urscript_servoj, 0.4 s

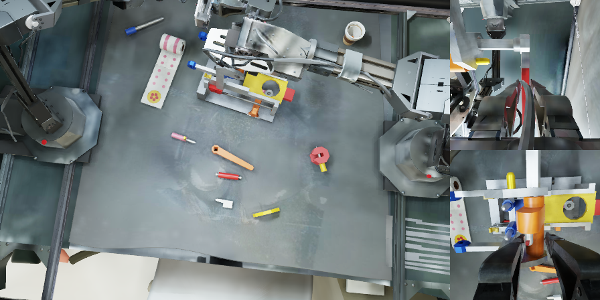R joints -11 26 -30 -14 91 94, 133 13 197, 25 1 -97, -24 -97 -7, 23. L joints 49 16 19 -109 64 129, 247 -1 248, -19 -98 2, 98 -19 2, 9. Camera -196 22 919, 19 1 -98, 9 -100 1
servoj([-0.1870, 0.4510, -0.5295, -0.2397, 1.5823, 1.6454]) # right
rq_move(158) # right
servoj([0.8537, 0.2736, 0.3242, -1.9095, 1.1256, 2.2550]) # left
rq_move(216) # left

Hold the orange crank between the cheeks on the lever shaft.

servoj([-0.1865, 0.4497, -0.5336, -0.2444, 1.5801, 1.6404]) # right
rq_move(175) # right
servoj([0.8369, 0.2386, 0.3764, -1.8983, 1.1259, 2.2525]) # left
rq_move(255) # left
